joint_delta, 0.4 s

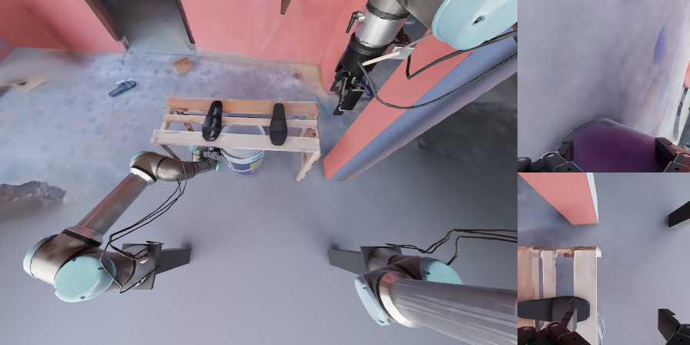R joints 107 -83 74 -82 -90 -69, 482 -217 810, 0 1 -100, -100 6 0, 88. L joints 74 17 42 -191 -130 108, 780 233 55, 32 -76 -57, 48 -39 79, 87. Camera 104 4 1178, 38 1 -92, 1 -100 -1

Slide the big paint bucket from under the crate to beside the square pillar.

R500500500500500500499 L481490523479487496501
